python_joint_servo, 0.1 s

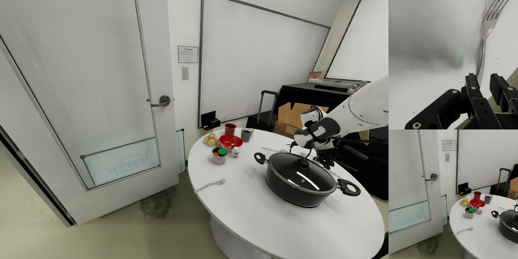R joints 37 88 -52 -103 54 126 160, 421 -248 48, -45 -30 -84, -23 -87 43, 23. Camera 410 657 537, 72 -51 -47, -57 -82 1
arm.servo_j([0.638, 1.540, -0.904, -1.791, 0.939, 2.205, 2.794])
arm.gripper.move(0.023)

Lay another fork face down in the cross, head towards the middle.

arm.servo_j([0.620, 1.578, -0.884, -1.768, 0.957, 2.260, 2.776])
